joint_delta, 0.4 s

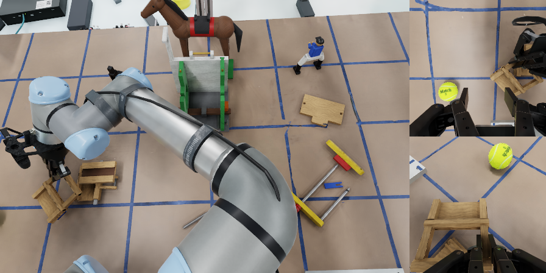R joints 137 -31 45 -108 -59 -83, 386 443 82, -35 39 -85, 75 67 0, 13. L joints -46 -76 -119 -75 89 43, 363 536 227, 0 -1 -100, 1 -100 1, 56. Camera 175 -20 791, 40 4 -91, -2 -100 -5

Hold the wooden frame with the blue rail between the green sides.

R490490513523505541488 L500500500500500500501
